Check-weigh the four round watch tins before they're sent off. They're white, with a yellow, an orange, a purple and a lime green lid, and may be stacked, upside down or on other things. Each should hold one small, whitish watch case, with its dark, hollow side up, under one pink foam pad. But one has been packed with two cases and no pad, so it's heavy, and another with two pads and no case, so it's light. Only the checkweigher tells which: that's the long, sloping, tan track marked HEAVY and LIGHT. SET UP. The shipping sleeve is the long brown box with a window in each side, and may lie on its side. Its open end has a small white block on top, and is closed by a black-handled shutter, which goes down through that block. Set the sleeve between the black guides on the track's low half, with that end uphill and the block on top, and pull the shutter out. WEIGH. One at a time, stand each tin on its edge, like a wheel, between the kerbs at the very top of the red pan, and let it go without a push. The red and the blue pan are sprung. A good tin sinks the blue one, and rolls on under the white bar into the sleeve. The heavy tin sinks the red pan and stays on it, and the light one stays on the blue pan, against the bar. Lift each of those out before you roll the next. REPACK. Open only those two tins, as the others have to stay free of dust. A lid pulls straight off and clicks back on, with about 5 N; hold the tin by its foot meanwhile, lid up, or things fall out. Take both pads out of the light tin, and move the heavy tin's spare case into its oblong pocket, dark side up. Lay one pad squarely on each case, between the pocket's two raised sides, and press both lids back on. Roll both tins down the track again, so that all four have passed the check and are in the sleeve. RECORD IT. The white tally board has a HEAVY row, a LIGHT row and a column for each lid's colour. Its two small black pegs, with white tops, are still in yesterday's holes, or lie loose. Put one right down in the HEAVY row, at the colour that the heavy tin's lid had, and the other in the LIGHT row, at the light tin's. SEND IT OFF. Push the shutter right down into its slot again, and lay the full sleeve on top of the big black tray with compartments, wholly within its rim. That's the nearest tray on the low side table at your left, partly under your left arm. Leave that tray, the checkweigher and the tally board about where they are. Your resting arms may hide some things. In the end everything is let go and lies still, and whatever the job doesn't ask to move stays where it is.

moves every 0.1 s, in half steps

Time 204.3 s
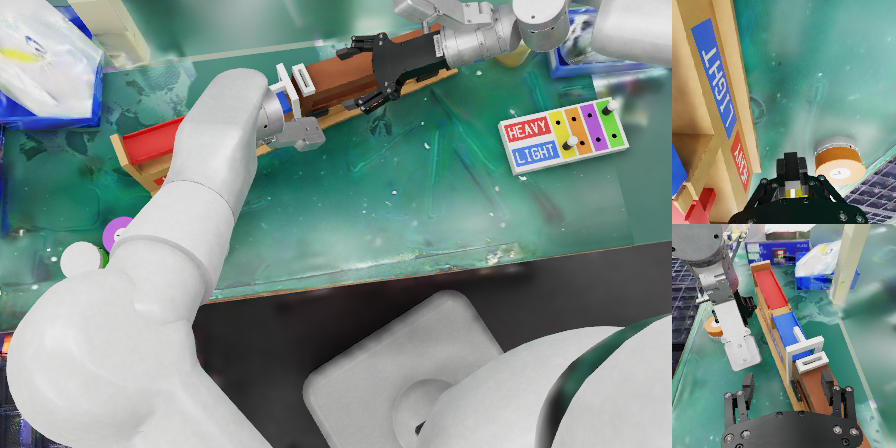C577 R497690342410542490489500599070e624633317 L445725311470595495543509410013e455619251

L492532495484510506490
L495534492484510506490e512550515
L496528495488508504490e501550506
L503526495491502499490
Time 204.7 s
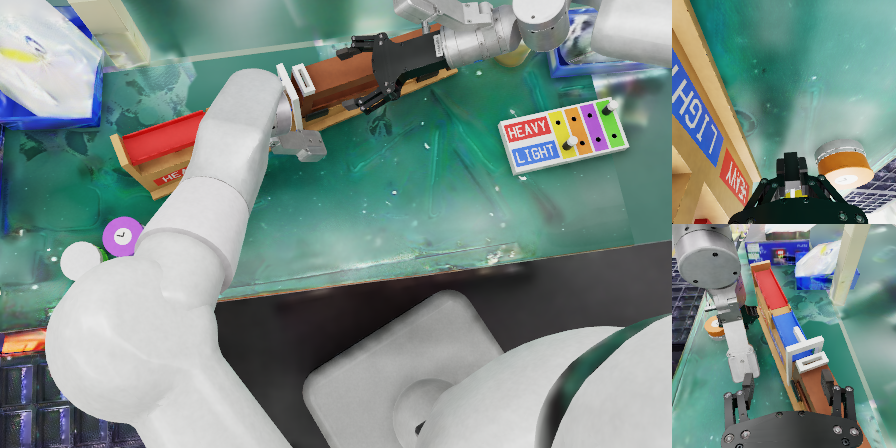C577 R497690342410542490489500599070e624633317 L444731310466593488537501407013e458626254

L498518499
L500514500
L497516498e488524492
L498512499e487524491
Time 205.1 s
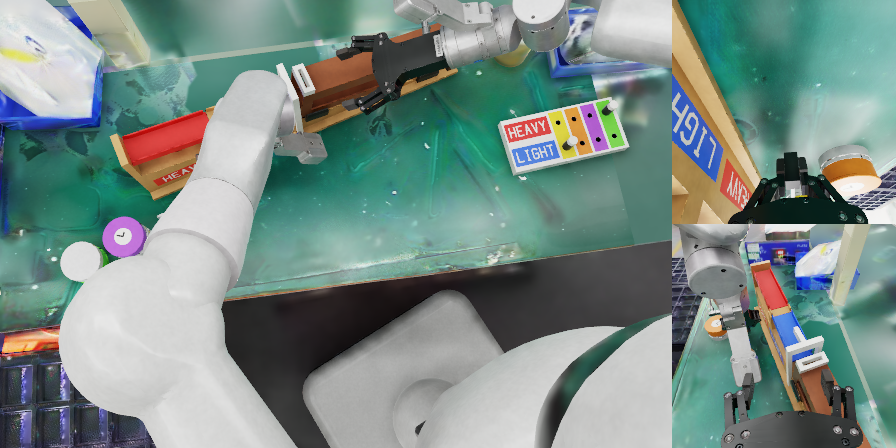C577 R497690342410542490489500599070e624633317 L444733310464592487536501407014e458630254

L503516495
L499512497
L497508498
L497504501
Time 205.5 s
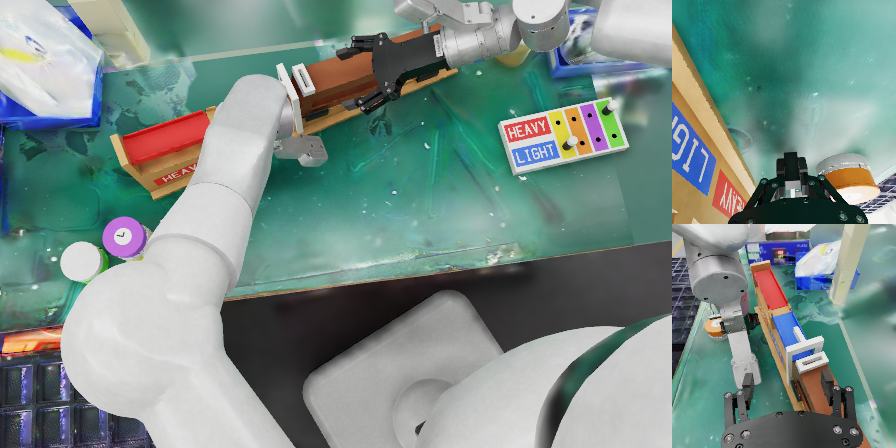C577 R497690342410542490489500599070e624633317 L444735310465593486537500407014e457632254

hold
hold
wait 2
L500500500502500501517
L500500500500500500517
